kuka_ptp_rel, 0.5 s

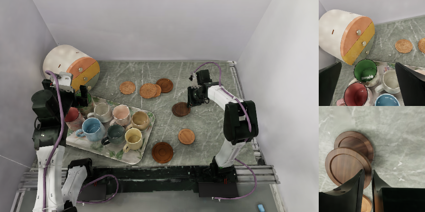R joints 10 102 69 -32 -12 3, 369 -207 66, 38 27 -89, 19 -96 -20, 11. L joints 8 41 53 -21 11 12, 283 320 332, 99 -6 -15, -8 -98 -16, 92. Camera -177 5 958, 51 -4 -86, -2 -100 4

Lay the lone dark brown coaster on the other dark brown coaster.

R: PTP_REL {A1 0.06, A2 0.10, A3 -0.18, A4 0.26, A5 0.01, A6 0.08}
R: GRIP(0.0)
